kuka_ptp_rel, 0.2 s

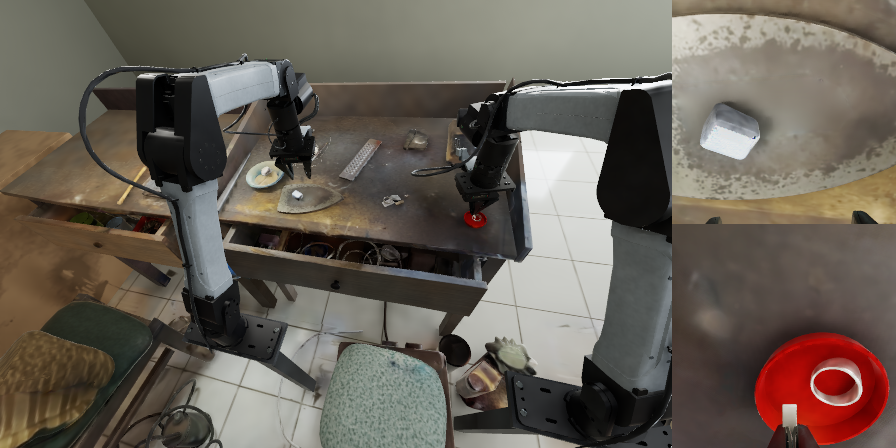R joints 22 124 97 -67 0 5, 369 -161 45, -6 -1 -100, 28 -96 0, 2. L joints -6 118 101 -74 0 -16, 388 268 99, -2 0 -100, 18 -98 -1, 43. Camera -94 -3 559, 57 24 -79, 23 -96 -12

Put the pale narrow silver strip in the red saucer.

R: PTP_REL {A1 -0.20, A2 0.37, A3 -2.10, A4 2.41, A5 -0.32, A6 -0.98}
R: GRIP(0.0)
L: GRIP(42.9)
